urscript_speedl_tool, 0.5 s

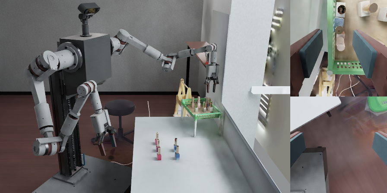R -165 697 1172, 22 97 -11, -46 0 -89, 78. L 470 673 1963, 0 100 0, -98 0 -21, 37. Base. Camera 943, 0 34 94, 100 0 0

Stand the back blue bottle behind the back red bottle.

speedl(in_tool([0.000, 0.000, 0.000, 0.00, 0.00, 0.00]), a=5) # right
rq_move(0) # right
speedl(in_tool([0.002, 0.004, 0.061, 0.00, 0.01, 0.00]), a=5) # left
rq_move(131) # left
set_base([0.000, 0.000, 0.000])
